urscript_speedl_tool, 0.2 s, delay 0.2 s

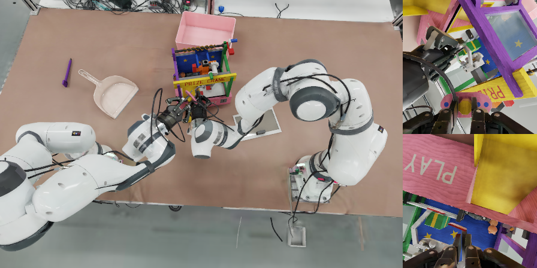R -15 961 543, -6 19 98, -93 33 -13, 7. L -53 855 451, 62 17 77, -63 -48 62, 18. Camera 1090, 1 95 32, 100 -1 0

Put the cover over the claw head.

speedl(in_tool([-0.002, 0.000, 0.000, 0.00, 0.00, 0.00]), a=5) # right
rq_move(255) # right
speedl(in_tool([0.000, 0.000, 0.000, 0.00, 0.00, 0.00]), a=5) # left
rq_move(254) # left
